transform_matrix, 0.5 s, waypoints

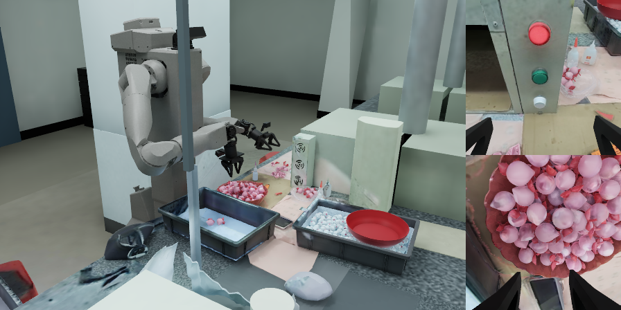R 359 27 165, 12 9 -99, 30 95 12, 43. L 375 391 197, 93 -2 -36, -2 -100 1, 89. Camera 1346 -1466 909, -52 78 -34, 83 55 0
right matrix: -0.945 0.303 0.121 0.359 0.314 0.945 0.086 0.027 -0.089 0.120 -0.989 0.165; gripper: 0.043
left matrix: 0.356 -0.019 0.934 0.375 0.006 -1.000 -0.022 0.391 0.935 0.013 -0.356 0.197; gripper: 0.089

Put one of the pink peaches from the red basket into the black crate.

right matrix: -0.932 0.338 0.126 0.350 0.351 0.931 0.098 0.065 -0.084 0.135 -0.987 0.143
